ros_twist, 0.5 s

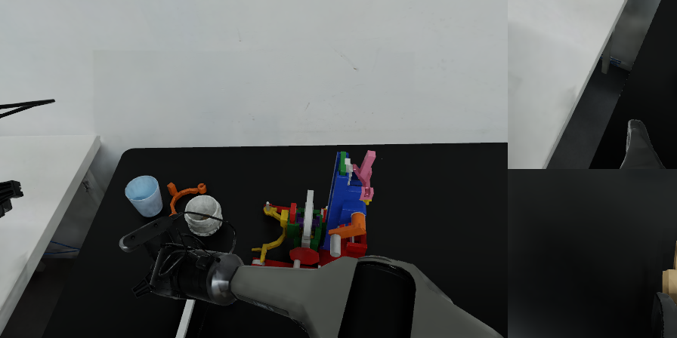R 299 210 55, 41 29 -86, 57 -82 -1, 13. L 284 412 292, 56 24 -79, 38 -93 -1, 37. Camera 20 25 635, 68 3 -73, -1 -100 -4

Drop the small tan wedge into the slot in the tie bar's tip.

right_twist: {linear: {x: -0.009, y: -0.003, z: 0.056}, angular: {x: 0.40, y: 0.50, z: -0.27}}
right_gripper: {position: 0.000}
left_twist: {linear: {x: 0.000, y: 0.000, z: 0.000}, angular: {x: 0.00, y: 0.00, z: 0.00}}
left_gripper: {position: 0.036}
